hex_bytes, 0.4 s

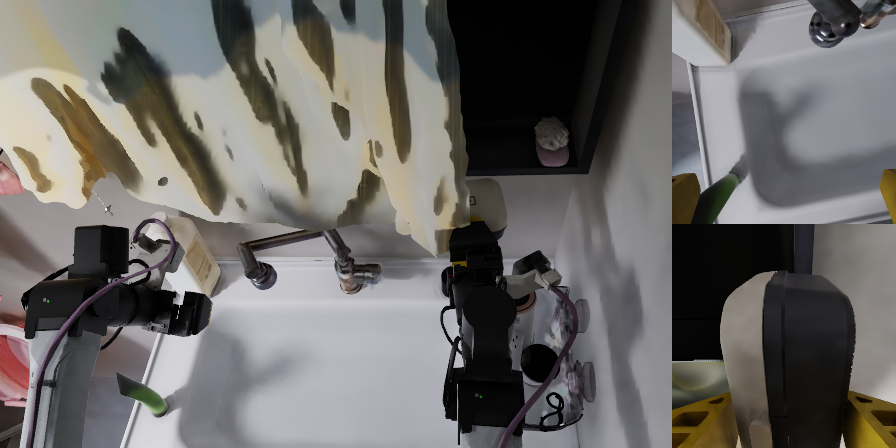R 78 655 467, 1 -3 100, 0 100 3, 48. L -377 741 441, 12 88 46, 96 0 -27, 94. Camera 1035, -13 79 61, 99 16 0

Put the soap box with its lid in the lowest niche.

88D6EB84880588A7FEF0B7BB7107BD870801713000
